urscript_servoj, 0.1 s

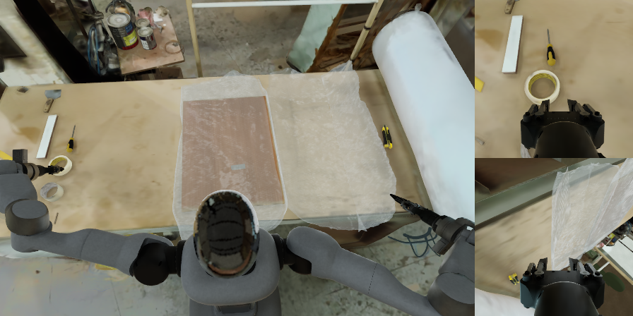R joints -15 -38 -64 79 -76 20 68, 214 -675 176, 78 33 -53, 4 82 57, 46. L joints 108 19 -26 -44 -91 27 48, 481 781 83, 50 0 -86, 0 -100 0, 39. Camera -144 -11 1209, 49 -3 -87, -6 -100 0
servoj([-0.2534, -0.6587, -1.1132, 1.3732, -1.3351, 0.3565, 1.1905]) # right
rq_move(140) # right
servoj([1.8764, 0.3265, -0.4536, -0.7721, -1.5957, 0.4680, 0.8335]) # left
rq_move(157) # left

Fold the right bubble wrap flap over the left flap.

servoj([-0.2757, -0.5994, -1.0404, 1.3581, -1.3299, 0.4029, 1.1456]) # right
rq_move(159) # right
rq_move(155) # left
